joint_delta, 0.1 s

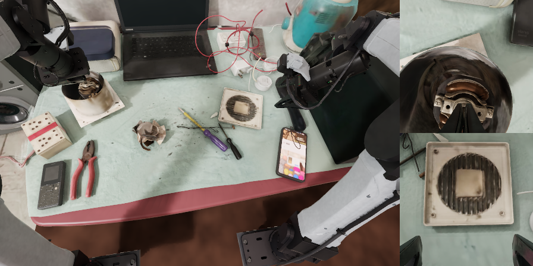R joints -25 115 98 -74 -33 -96, 382 -306 124, 21 50 -84, 94 -34 4, 75. L joints 4 114 100 -50 1 -8, 484 255 133, 43 0 -90, 17 -98 8, 4. Camera 73 5 533, 45 -12 -89, -14 -99 6

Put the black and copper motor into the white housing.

R494534511495516495499 L499481494505447497496
